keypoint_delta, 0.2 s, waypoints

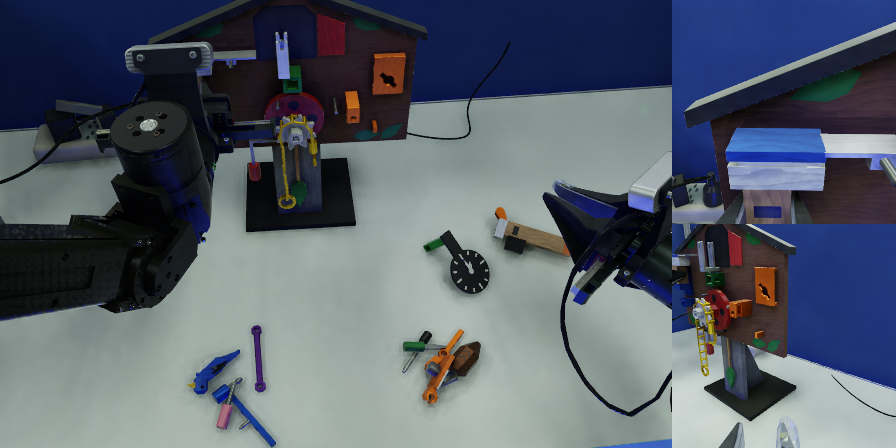R 224 431 433, -70 -9 71, 71 0 70, 16. L -153 378 543, -9 -1 100, 100 0 9, 20. Camera 618, 0 73 68, 100 0 0

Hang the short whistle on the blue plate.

R500500500503500503497500497 L500505501498502499506502501
